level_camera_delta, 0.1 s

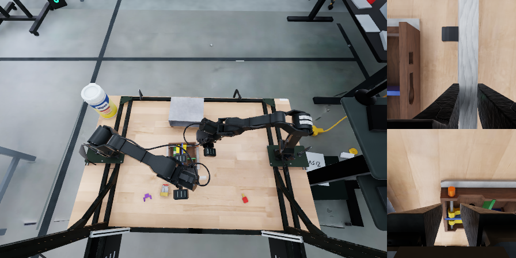R 43 846 291, -49 87 -1, 4 1 -100, 24. L -40 809 101, 26 97 2, 5 0 -100, 12. Camera 920, 0 92 40, 100 0 0

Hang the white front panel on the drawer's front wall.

R500500500500500500501 L492516513500500501488
